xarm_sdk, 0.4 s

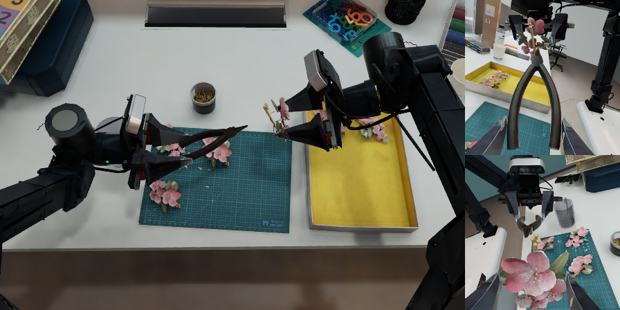R 350 -102 241, -7 93 -35, 95 -5 -32, 60. L 322 62 192, 1 -100 0, -95 -1 31, 49. Camera -3 -5 851, 43 -2 -90, -1 -100 2
right.set_servo_cartesian([350.1, -101.5, 241.0, -137.6, -61.4, 48.3])
right.set_gripper_position(578)
left.set_servo_cartesian([322.4, 62.2, 192.5, 89.7, -72.0, 1.1])
left.set_gripper_position(472)

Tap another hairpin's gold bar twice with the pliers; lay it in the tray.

right.set_servo_cartesian([347.5, -99.9, 252.2, -132.8, -64.3, 45.4])
right.set_gripper_position(447)
left.set_servo_cartesian([324.8, 52.0, 196.8, 89.7, -71.9, 0.9])
left.set_gripper_position(286)
